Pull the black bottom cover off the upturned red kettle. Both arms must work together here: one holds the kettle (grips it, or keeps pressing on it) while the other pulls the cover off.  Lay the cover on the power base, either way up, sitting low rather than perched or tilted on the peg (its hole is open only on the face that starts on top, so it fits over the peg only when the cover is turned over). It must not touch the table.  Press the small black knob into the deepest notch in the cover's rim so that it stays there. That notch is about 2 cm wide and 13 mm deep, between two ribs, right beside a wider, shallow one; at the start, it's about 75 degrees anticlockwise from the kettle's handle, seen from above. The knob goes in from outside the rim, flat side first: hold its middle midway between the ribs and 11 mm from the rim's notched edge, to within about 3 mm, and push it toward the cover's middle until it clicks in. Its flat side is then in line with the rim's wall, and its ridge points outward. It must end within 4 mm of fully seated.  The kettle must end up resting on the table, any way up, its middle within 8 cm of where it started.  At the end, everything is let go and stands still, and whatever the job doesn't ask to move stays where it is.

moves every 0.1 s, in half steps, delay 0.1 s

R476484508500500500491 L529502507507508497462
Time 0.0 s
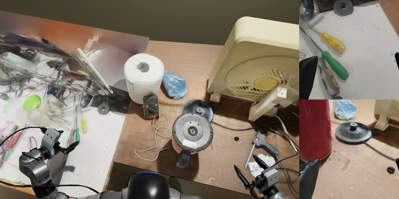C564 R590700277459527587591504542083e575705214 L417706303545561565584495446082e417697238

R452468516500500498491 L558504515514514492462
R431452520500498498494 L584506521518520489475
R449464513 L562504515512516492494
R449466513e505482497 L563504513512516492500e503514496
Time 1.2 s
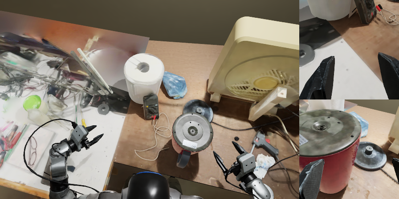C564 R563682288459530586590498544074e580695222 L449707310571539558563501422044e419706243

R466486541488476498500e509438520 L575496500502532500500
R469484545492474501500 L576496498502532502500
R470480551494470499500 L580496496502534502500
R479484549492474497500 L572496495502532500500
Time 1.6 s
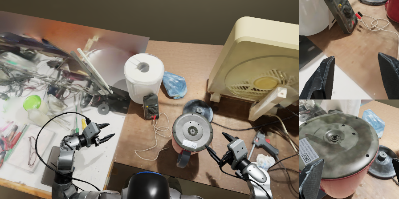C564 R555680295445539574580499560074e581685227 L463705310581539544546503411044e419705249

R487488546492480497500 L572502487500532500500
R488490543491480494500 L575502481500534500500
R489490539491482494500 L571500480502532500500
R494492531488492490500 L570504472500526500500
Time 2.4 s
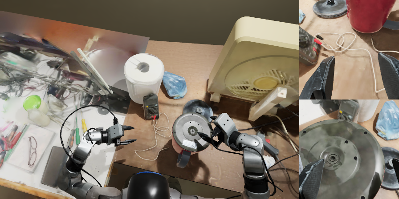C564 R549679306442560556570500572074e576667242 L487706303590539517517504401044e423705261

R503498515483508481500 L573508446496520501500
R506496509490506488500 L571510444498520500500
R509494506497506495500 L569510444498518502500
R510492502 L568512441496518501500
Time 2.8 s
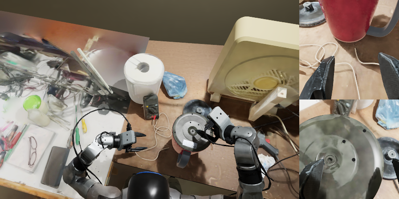C564 R549680308449570551571500570074e572663245 L499707294592540507506503400044e426707266

R508492503 L546508458498514502500
R508492503 L546510458498514502500
R506490503 L553508455498514502500
R506490503 L563508444498518502500
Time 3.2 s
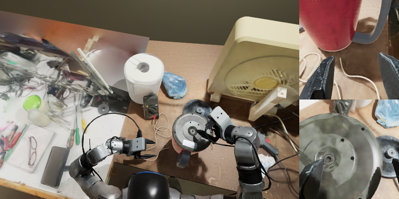C564 R549680308450570551571501570074e572662246 L508708287592540499498502400044e431709272

R506490503 L547510456498514502500
R506492503 L539510462498512502500
R506492503 L536508470498510502500
R506492503 L534504470500512502500
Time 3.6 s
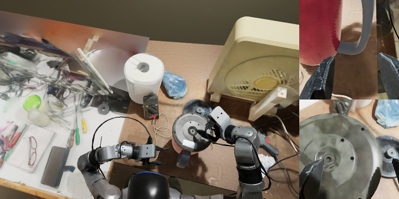C564 R549680308450570551572501570074e572662246 L516710280591540492491501400044e437711277

R504490501 L527504474500510502500
R504490501 L522504478500508502500
R506492503 L520502481500506500500
R506490503 L517502483
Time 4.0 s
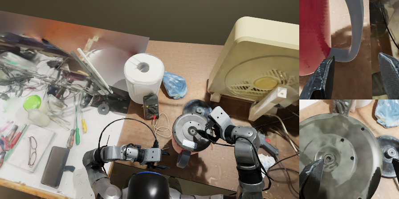C564 R549680308450570551572501570074e572662246 L520711277591541488487500401044e441711280

R504490503 L517500485500506500500
R506490503 L517498485500506500500
R506490503 L517500487500506500500
R506490503 L512500488
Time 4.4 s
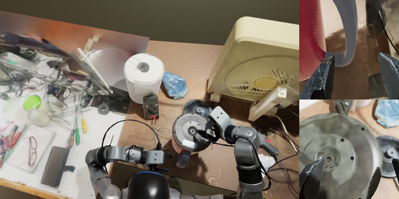C564 R549680308450570551572501570074e572662246 L522711275590540486485500401044e444711281

R506492503 L508498491
R506492503 L505496495
R504492501 L505496497
R504492501 L505498497
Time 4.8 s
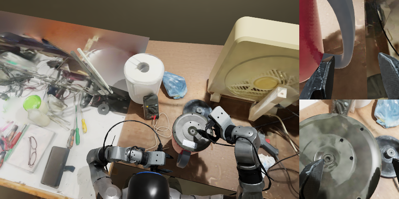C564 R549680308450570551572501570074e572662246 L523711274590540486485499401044e444712281

R504492501 L505496497
R502494500 L505496497
R502492500 L505496497
R502494500 L503498496
R502492500 L503498496
R502492500 L503496496
R502492500 L504496499
R502494500 L504496499
R504492501 L503496496
R502494500 L503496496
R502496500 L503496496
R502496500 L504496499
R502496500 L504496499
R502496500 L504496499
R502496500 L504496499
R502496500 L503496496
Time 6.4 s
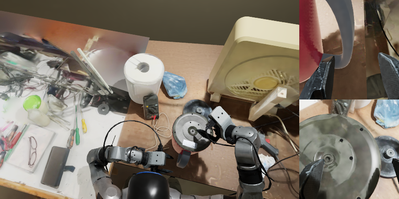C564 R550679308450570551572500570074e572662246 L523711274590540485484500401044e445712282

R502496500 L502498498
R502496500
R500496500
R502496500
R502496500
R499502506501500496500 L510506502
R496506511500500490500 L515514507
R493512515499502484500 L520520514
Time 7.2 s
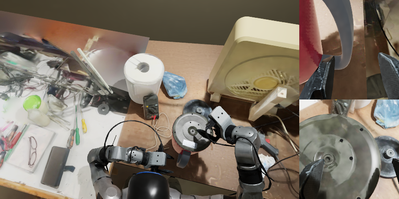C564 R549680309451571551571499570074e571662246 L524712274590540485483500401044e446712282

R495514515499502484500 L521524516
R498514512499502486500 L527520509
R498512510498502487500 L526516503
R499508508500502490500 L525512498
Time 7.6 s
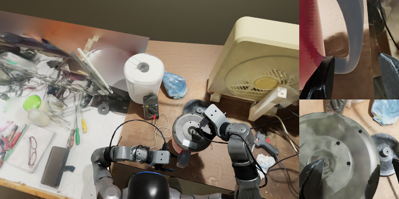C564 R548682311458575551571493570074e570661248 L528715275590541485484499401044e449715282

R501508508499502492500 L520510500
R501504504 L512506500
L510504502
L512504500
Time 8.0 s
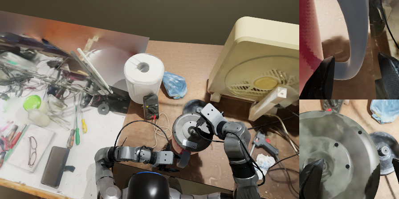C564 R547683312460577550571491570074e569660249 L531717275590541485484499401044e452716282

R504500503 L516504499
L516504499
L513502498
L506500501
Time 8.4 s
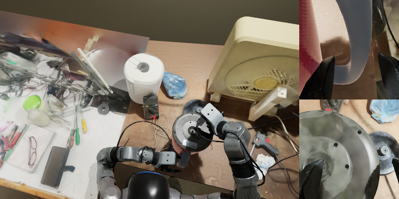C564 R548683312460577550571491569074e569660249 L533718275590541485484499401044e454717282

hold
L502498500502500498460
L502498500502500500460
L502498500502500498470
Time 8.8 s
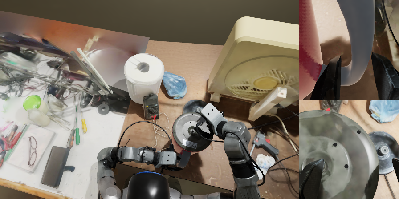C564 R548683312461577551572491569074e569660249 L533718275590541485484499401017e454717282

L502498500502500498484
L502496500500500498484
L502496500500500498484
hold
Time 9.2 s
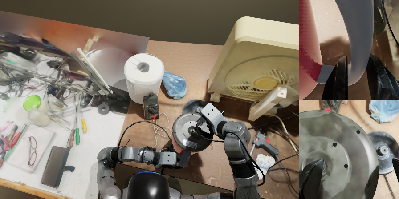C564 R548683312461577551572491569074e569660249 L533718275590541485484499401016e454717283

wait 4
R500508500
R502516498
R498516498
R494514497
R494514497
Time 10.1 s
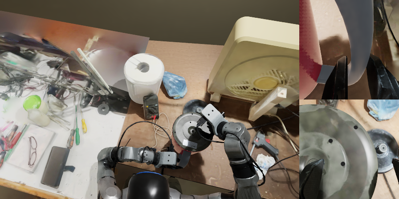C564 R549685312463577551572490568074e570661248 L534718275590541485484499401016e454717283

R494514497
R494514497
R494512497
R494508497
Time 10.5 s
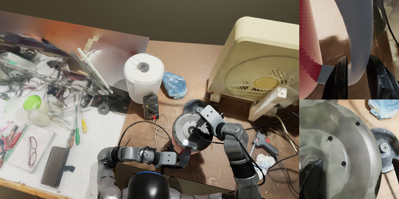C564 R549688312462577551572490569074e571662248 L534718275590541485484499401016e454717283

R496506497
R498506498498500502476
R499504496498500502476
R500504498498500500482
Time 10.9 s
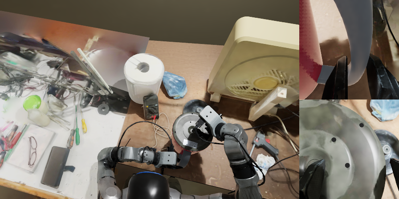C564 R548688312461576551571490569069e571662248 L534718275590541485484500401016e454717283

R500504498498500500482
R500504498500500500482
R500504498
R500504498
R500504498
R500504498
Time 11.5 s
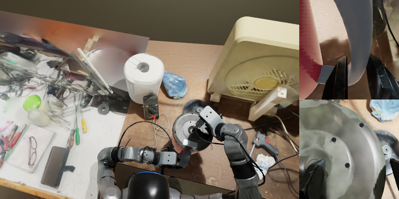C564 R548688312461576552571490569069e571662248 L534718275590541485484500401016e454717283

R500504498
R500504498
R500504498
R500504498
R500500498
R500494498
R500490498
R500486498
R500482498
R498478500
R498474502
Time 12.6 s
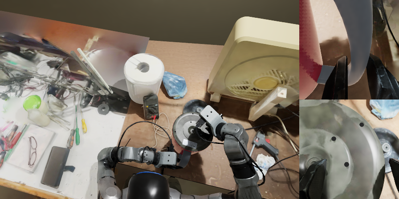C564 R549687312462578550572491569067e570661248 L534718275590541485484500401016e454717283

R498470502
R496466501
R496472499
R498468500503500505490
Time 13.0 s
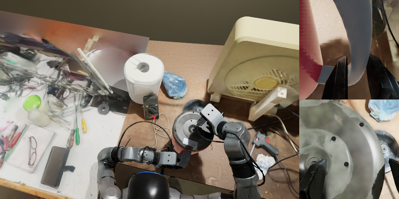C564 R548683312462577551572490569067e569660249 L534718275590541485484500401016e454717283

R498462500507498507490
R496452501514498513490
R494444501519496516490
R494460499516496513490
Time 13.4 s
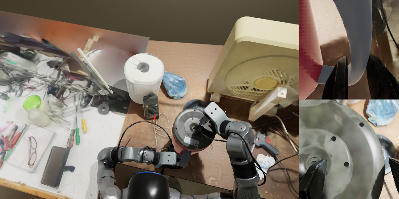C564 R549678312458572555573490568067e569661249 L534718275590541485484500401016e454717283

R494474499508496510490
R492486499503496505490
R492490499
R492492499
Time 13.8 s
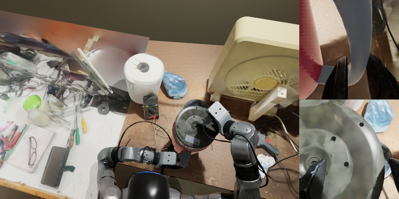C564 R549675312456569557573490568067e570661248 L534718275590541485484500401016e454717283

R492492497
R494492497
R492492497
R492492499
R492492499
R494492499
R494492497
R494492497
R492494497
R494494497
R494494497
R494494497
R494492497
R494494497
R494492499
R494492499
R494494499
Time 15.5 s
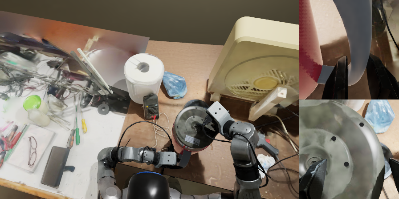C564 R549675312456569557573491568067e570661248 L534718275590541485484500401016e454717283

R492494497
R492494497
R494494497
R494494497
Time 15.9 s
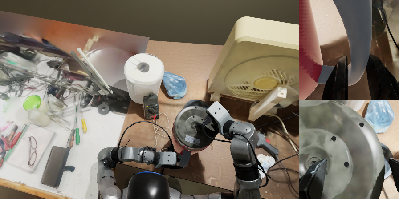C564 R549675312456569557572491568067e570661248 L534718275590541485484500401016e455717283

R495490495504498501490 L512500492500504500490
R495488495506498499490 L525500484500510500490
R495486493509496498490 L535502476500514502490
R495486493509496498490 L536502472500516502490
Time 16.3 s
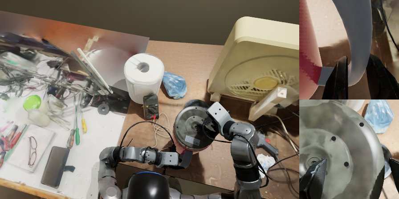C564 R549675312456569558572489568067e570661248 L537718274590541483482500402016e458716283

R495486493509496496490 L534502472500518500490
R497488495507498495490 L528502471500518500490
R497488495507498497490 L523500474498516500490
R497490495 L514500478498512502490
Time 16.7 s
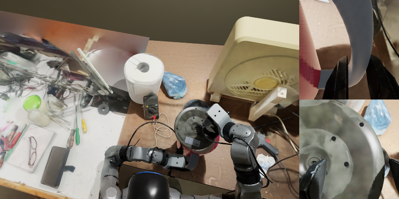C564 R549674311457568559571485569067e571661247 L542718271588541478475501403015e463716285

R497490495 L512500480498510500490
R496492497504498499490 L510500479498510500490
R498490498 L512500478500512500490
R498490498505498497490 L513500476500512502490
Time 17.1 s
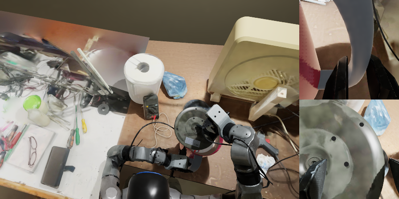C564 R548673311457568560571484569067e571661246 L544718270588541476473501404016e465715285

R497490495507498497490 L513500476498512502490
R497492495 L510500479498510500490
R496492497 L505500485498508500490
R494494497 L501500486500508500490
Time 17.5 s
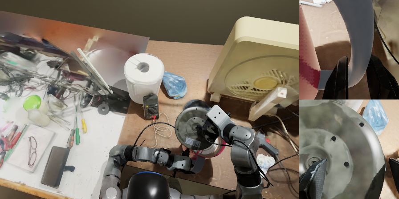C564 R549673310458567561571482568067e571661246 L546718269587541474471501404016e467715285

R496492497 L501500486500508500490
R494492497 L499500486498508500490
R496494499 L499500486498506502490
R496494499 L498498487498506502490
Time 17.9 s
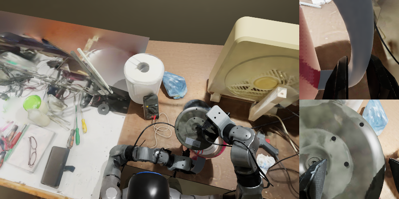C564 R549673310458567561571481568067e571661246 L547718269587541473470501405016e467715285

R496494499 L498500487498506502490
R496494499 L498500487498506502490
R496494499 L498500487498506502490
R496494497 L498500487498506502490
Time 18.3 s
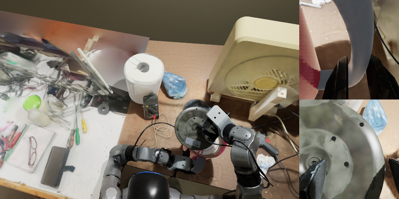C564 R549672310458567562570481568067e571661246 L547718269587541473470501405016e467715285

R496496497 L498500487498506500490
R496496497 L498500487498506500490
L498500487
L498500487
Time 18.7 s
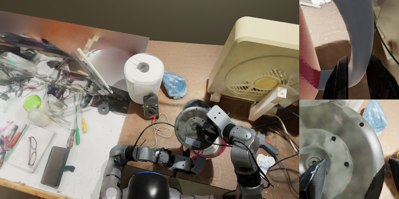C564 R548672310458566562570481569067e571661246 L547718269587541473470501405016e467715285

L498500487
L498500487
L498500487
L498500487
L498500489
L498500489
L498500491
L499500494
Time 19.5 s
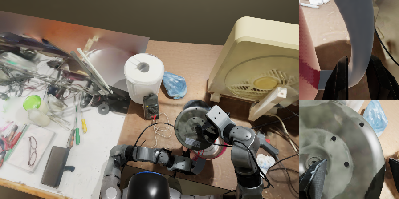C564 R548672310458566562570481569067e571661246 L547718268587541472469501405016e467715285

L499500496
L499500496
L499500496
R500498498 L499500496500502502529
R500496498505500497490 L499500496500502502529
R501494496505500495490 L500500500500500500523
R503494496507500493490 L501500508502496500505
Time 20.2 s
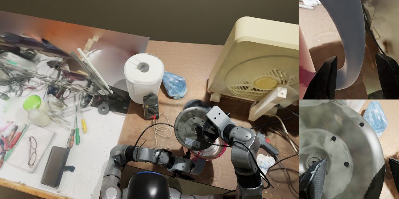C564 R548671310457566562569479569067e571661245 L546718266586541468466499406043e467715285

R505494497507502495490 L501500508
R507494497507502495490 L502502511
R507494497507500493490 L490496512
R507494497507500493490 L479490516
